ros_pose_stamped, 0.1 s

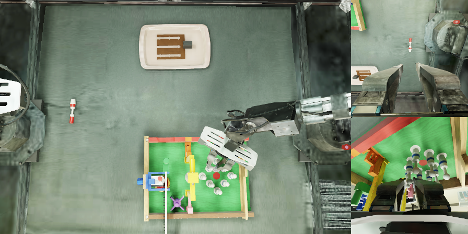R -108 -118 75, -44 28 -85, -48 -88 -4, 11. L 0 295 338, 1 -1 -100, 0 100 -1, 20. Camera -116 -4 858, 18 -2 -98, 0 -100 2
right_pose: {position: {x: -0.1078, y: -0.1177, z: 0.0746}, orientation: {x: -0.934, y: 0.232, z: 0.257, w: 0.085}}
right_gripper: {position: 0.0107}
left_pose: {position: {x: 0.0002, y: 0.2949, z: 0.3379}, orientation: {x: -0.001, y: 1.000, z: -0.003, w: 0.003}}
left_gripper: {position: 0.0203}

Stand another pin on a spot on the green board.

right_pose: {position: {x: -0.1086, y: -0.1194, z: 0.0696}, orientation: {x: -0.935, y: 0.231, z: 0.257, w: 0.081}}
right_gripper: {position: 0.0000}
left_pose: {position: {x: 0.0001, y: 0.2950, z: 0.3379}, orientation: {x: -0.001, y: 1.000, z: -0.004, w: 0.003}}
left_gripper: {position: 0.0205}
